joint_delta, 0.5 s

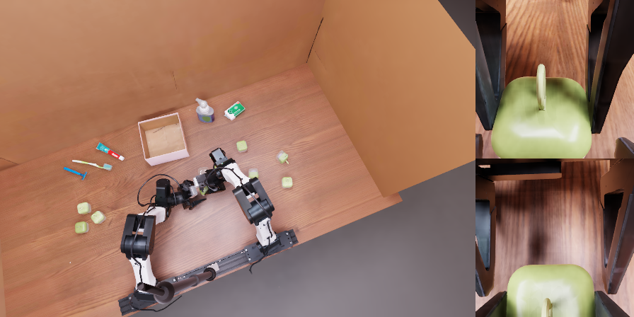R joints 10 113 64 -34 -39 -78, 330 -90 42, -1 64 -77, 100 0 -2, 46. L joints -25 128 55 27 56 40, 328 -63 22, -1 -92 -40, -100 1 0, 73. Camera 3 -113 1429, 28 -11 -95, -37 -93 0

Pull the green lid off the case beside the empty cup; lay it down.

R500501499500500500496 L497518509497488501501
